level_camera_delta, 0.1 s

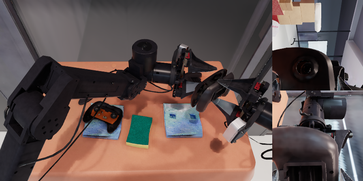R 216 437 340, -80 0 60, 0 -100 1, 69. L 192 438 383, 99 0 -16, 0 -100 0, 68. Camera 649, 0 79 62, 100 0 0

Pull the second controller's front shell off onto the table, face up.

R500500500500500500459 L487500517500500500459
